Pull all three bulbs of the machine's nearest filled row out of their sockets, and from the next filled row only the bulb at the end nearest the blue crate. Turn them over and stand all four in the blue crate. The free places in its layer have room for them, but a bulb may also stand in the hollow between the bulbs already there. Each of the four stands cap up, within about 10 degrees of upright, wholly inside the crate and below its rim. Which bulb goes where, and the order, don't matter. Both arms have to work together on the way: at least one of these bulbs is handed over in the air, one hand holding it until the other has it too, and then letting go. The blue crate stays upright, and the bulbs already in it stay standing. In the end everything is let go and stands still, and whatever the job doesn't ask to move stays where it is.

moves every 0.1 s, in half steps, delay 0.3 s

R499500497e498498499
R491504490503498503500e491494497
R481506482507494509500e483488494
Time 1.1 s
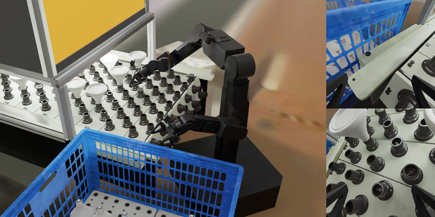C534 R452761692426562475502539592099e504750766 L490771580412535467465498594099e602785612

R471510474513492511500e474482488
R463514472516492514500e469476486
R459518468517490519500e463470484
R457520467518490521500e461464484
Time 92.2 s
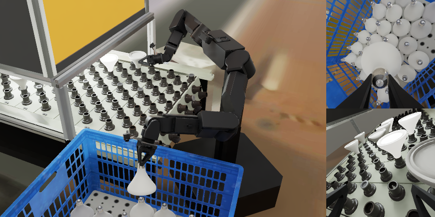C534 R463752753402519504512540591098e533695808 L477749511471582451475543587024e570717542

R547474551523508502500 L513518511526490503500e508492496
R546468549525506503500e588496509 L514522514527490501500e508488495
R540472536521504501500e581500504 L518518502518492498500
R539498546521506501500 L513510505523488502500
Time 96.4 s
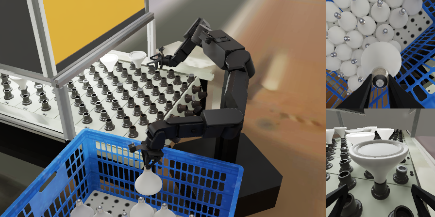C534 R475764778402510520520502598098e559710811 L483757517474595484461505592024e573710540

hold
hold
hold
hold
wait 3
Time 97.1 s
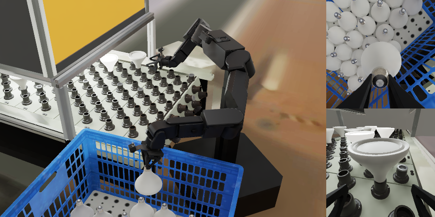C534 R475765778402510519520501598098e558711811 L483757517474595484461505592024e573710540

hold
L497506501e498500499
L494522504501506498500e493498502
L491544507499512496500e484494503
L491566507500514494500e475492506
L495584502501516492500e468490507
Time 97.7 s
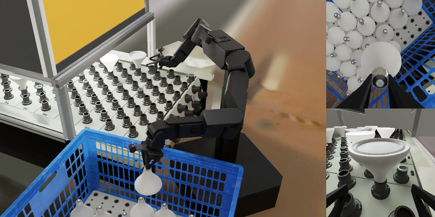C534 R475765778402510519519501598098e558711811 L482758517474595484462505592024e572709540

L498594499501516492500e460490511
L499594497501516492500e455490513
L505588491498516493500e452490514
L511576481498512495500e454488515
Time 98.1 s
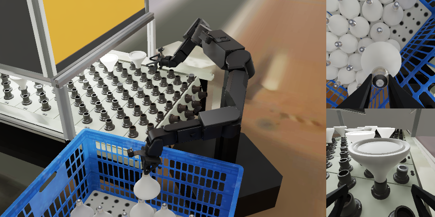C534 R475765778402510519519501598098e558711811 L481770520473596489475504597024e569707540

L517564472497510497500e458488515
L515550465496508501500e460490515
L513536464496506501500e465492515
L511522464496504501500e469494514
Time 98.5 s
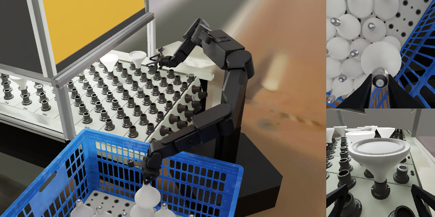C534 R475765778402510519519501598098e558711811 L481786521472596494488502599024e561705543

L503512467495502502500e474496512
L501504475e482496508
L497500486e489500507
L493498495
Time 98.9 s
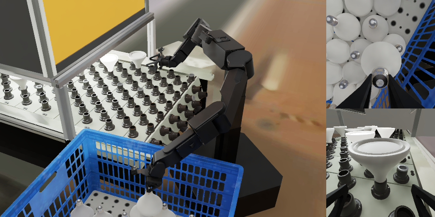C534 R475765778402510519519501598098e558711811 L484793517470595496493502600024e556703545

L492498497
L492498499
L492498499
L492498497
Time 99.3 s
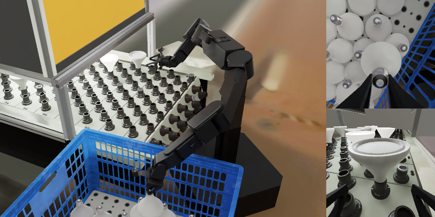C534 R475765778402510519519501598098e558711811 L485793515470595495493503600024e555703545

L498500495
L499500496
hold
hold
hold
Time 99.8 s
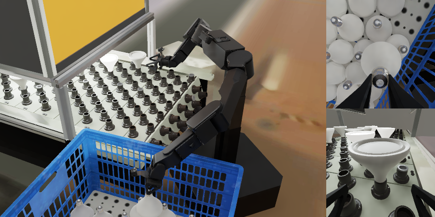C534 R475765778402510519519501598098e558711811 L484793514470595494493504600024e554703546

L499500504
L496498505
L495508507
L495516509
L498528506
L502530501
L509532499
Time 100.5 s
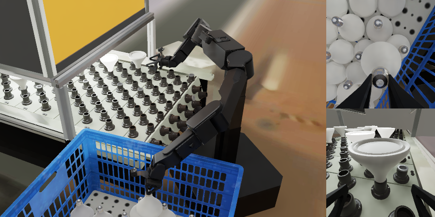C534 R475765778402510519519501598099e558711811 L483793514470595494493504600024e554703546

L507524498
L503520499
L502522501
L504524501
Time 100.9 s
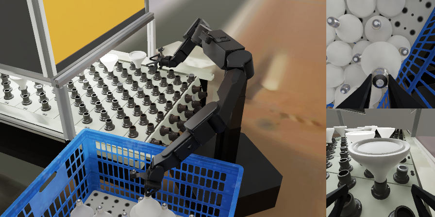C534 R475765778402510519519501598099e558711811 L482797515469595494493504600024e551706548

L506522502
L504514499
L504508499
L502506501
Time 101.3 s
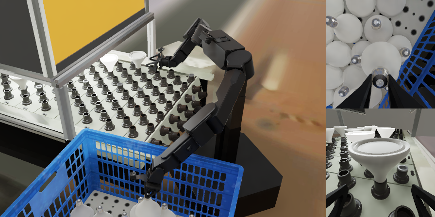C534 R475765778402510519519501598099e558711811 L482800515469595494494505600024e550708549

L504506501
L504506501
L503506503
L503506503
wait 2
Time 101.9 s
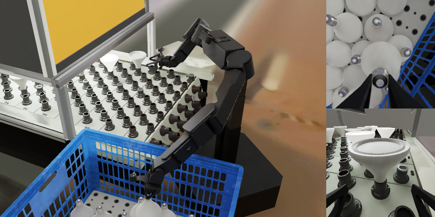C534 R475765778402510519519501598099e558711811 L483801514470595493493505600024e550709549

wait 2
R473506503 L501500504
R446512508 L502500507
R431510515 L501506509
R437508520 L498512510
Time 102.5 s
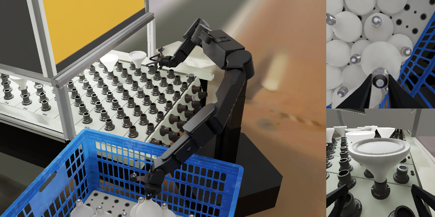C534 R474765777402510519519501598099e557711811 L483801515470595493493505600024e550709549

R464510517 L501510503
R469506514 L504512495
R469506510 L500510494
R469502510 L498508493
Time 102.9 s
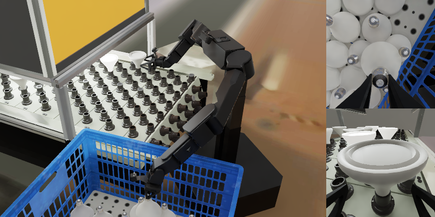C534 R464767779402510518518501598099e551712810 L483803516470595494494504600024e550709549

R473500509 L499508496
R479504511 L498506495
R479504510 L499508496
R479500510 L499508496
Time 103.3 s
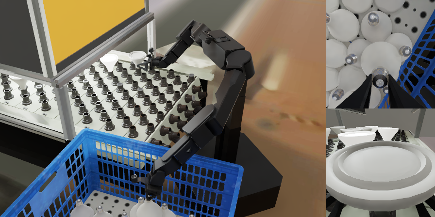C534 R459767780402510518518501598099e547713809 L483805516470595494494504600024e549711550

R483500506 L501508498
R489500507502502501494 L501512498
R494502504502500501494 L500516500
R497502503502500501488 L500514500
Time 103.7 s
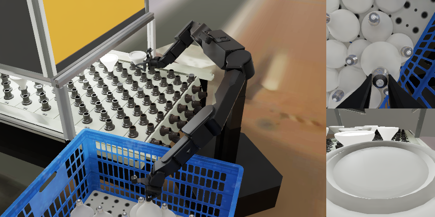C534 R455768781402510518519501598099e546714809 L483806516470595494494504600024e548712551

R496500505500502500488 L501510503
R496500505500502500488 L501508503
R495496502502500501488 L501508503
R497498503500500500488 L501508503
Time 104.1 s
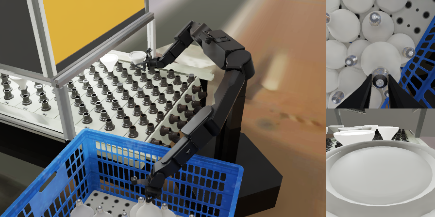C534 R455768781402510518518501598086e545714809 L483807515469595494493505600024e547713551

R497500501500500500488 L501508503
R499500502500502500488 L503506503
R499500502500500500494 L502506505
R500500500500500500494 L502506505
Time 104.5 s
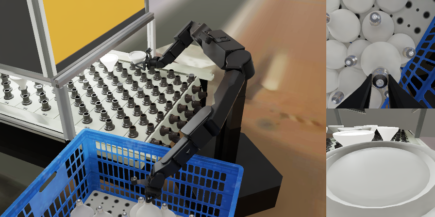C534 R455768781402510518519500598073e545714809 L483807515469595493493505600024e547714552

R502502501500500500494 L503504503
R501500498500500500504 L501504503
L501504503
L501504503
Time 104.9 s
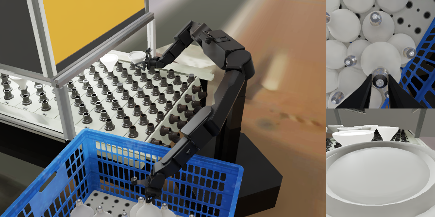C534 R454768781402510519519500598073e545714809 L483807515469595493493505600024e547714552

L501504504
L501502503
hold
R501478498500500500506 L501502503502500501526
R500456500 L501502503502500501526
R502446494 L502468494499498502519
R500444489 L497424484
R505452487497496501506 L498400489501498504500
R504470489 L502426482
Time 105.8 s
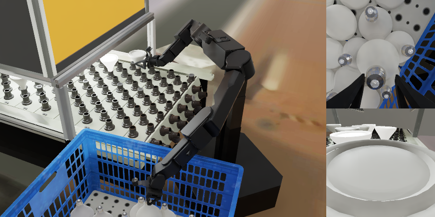C534 R455765782403512520520499598070e546711810 L484810517471595494493504600047e548714551

R530456483 L518428479502490505500
R556438480 L536412466502480505500
R586424470 L547386453504474508500
R598422466 L547372436502468511500
